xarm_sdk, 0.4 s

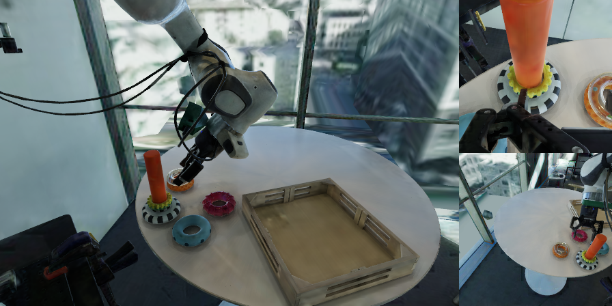R 471 133 105, -50 46 -73, 65 76 3, 83. Camera 206 -425 495, 55 69 -48, 78 -63 -1
arm.set_servo_cartesian([470.6, 133.4, 105.3, 177.4, -43.1, 141.2])
arm.set_gripper_position(806)

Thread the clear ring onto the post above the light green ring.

arm.set_servo_cartesian([534.2, 170.5, 90.3, 180.9, -38.7, 139.5])
arm.set_gripper_position(801)
